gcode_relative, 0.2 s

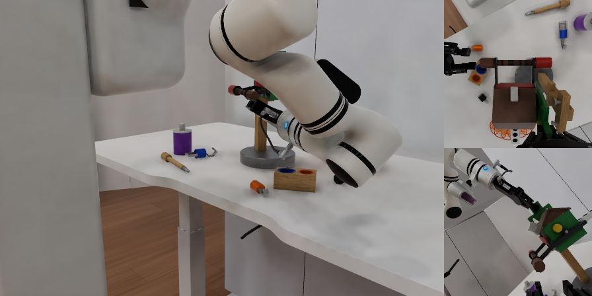R 260 -98 160, 47 88 2, 74 -38 -55, 36. L 408 0 291, 30 -15 -94, 47 88 1, 10. Camera -362 -607 282, 69 68 -24, 70 -71 0

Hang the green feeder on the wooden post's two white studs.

T1 G91 G1 X0.0 Y0.0 Z0.0 A0.0 B0.0 C0.0 S35.8
T2 G91 G1 X0.6 Y0.5 Z-4.2 A0.0 B0.0 C0.0 S0.0
